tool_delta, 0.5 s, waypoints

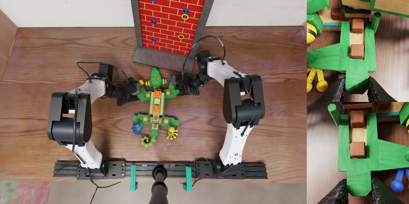R 114 843 354, -61 78 -13, -14 5 99, 22. L -89 836 327, 71 70 8, 13 -2 -99, 21. Camera 873, -1 94 34, 100 1 0

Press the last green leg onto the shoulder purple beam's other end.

R479502492499491504489 L483499496501491496489
